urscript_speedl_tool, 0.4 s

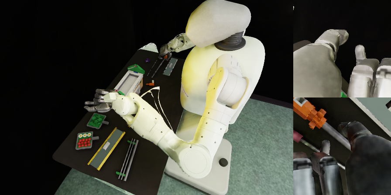R 162 837 1183, 9 95 29, 87 6 -48, 27, tips -32 -79 199, -28 -112 199, -15 -76 100, 4 -80 92, 22 -87 79. L -278 562 433, -97 -7 -24, -25 33 91, 25, tips -33 87 194, -31 118 193, -12 79 98, 5 80 91, 24 86 80. Camera 863, 0 76 65, 100 0 0

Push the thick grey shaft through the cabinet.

speedl(in_tool([0.001, 0.000, 0.014, 0.00, 0.00, 0.00]), a=5) # right
rq_move(184) # right
set_thumb([0.000, 0.000, 0.000]) # right
set_index([0.000, 0.000, 0.000]) # right
set_middle([0.000, 0.000, 0.000]) # right
set_ring([0.000, 0.000, 0.000]) # right
set_little([0.000, 0.000, 0.000]) # right
speedl(in_tool([0.000, 0.000, 0.000, 0.00, 0.00, 0.00]), a=5) # left
rq_move(184) # left
set_thumb([0.000, 0.000, 0.000]) # left
set_index([0.000, 0.000, 0.000]) # left
set_middle([0.000, 0.000, 0.000]) # left
set_ring([0.000, 0.000, 0.000]) # left
set_little([0.000, 0.000, 0.000]) # left
